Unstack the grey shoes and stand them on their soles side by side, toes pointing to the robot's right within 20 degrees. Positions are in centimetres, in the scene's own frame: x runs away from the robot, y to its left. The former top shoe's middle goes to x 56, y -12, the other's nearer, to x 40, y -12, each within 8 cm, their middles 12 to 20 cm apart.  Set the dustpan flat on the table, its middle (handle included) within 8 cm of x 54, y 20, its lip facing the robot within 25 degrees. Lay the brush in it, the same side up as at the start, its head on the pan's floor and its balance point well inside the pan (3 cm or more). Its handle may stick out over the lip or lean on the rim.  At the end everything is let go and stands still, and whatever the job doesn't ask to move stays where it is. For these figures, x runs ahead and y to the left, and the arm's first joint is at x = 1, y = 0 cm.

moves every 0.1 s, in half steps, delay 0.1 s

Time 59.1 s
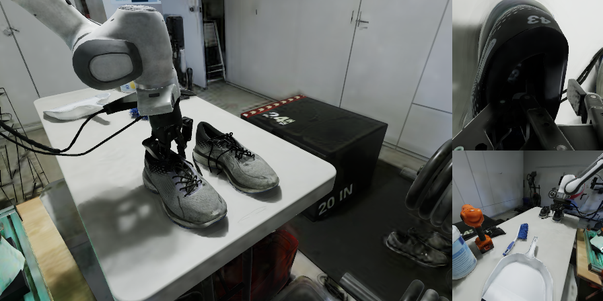C532 R465595390507600507563490577040e376462341

hold
hold
R498476501
R497452497
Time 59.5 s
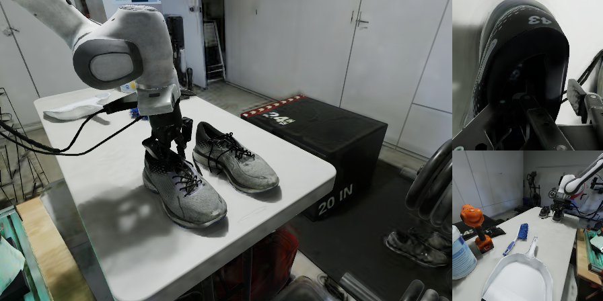C532 R465595390506600507563491577040e375462341

R494412495
R490380495
R472372523504500499500
R454378554504498501500
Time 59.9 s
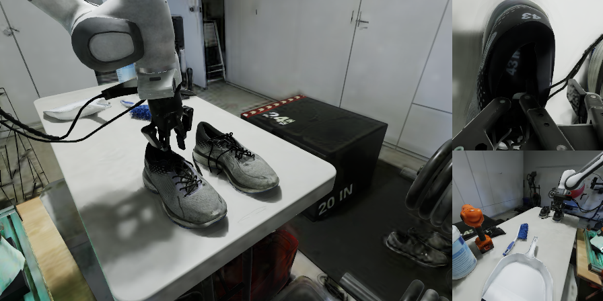C532 R465582391505600506563492577040e370462339

R442422578505498503500
R438462592506498506500
R440494598507498508500
R455506572507500508500
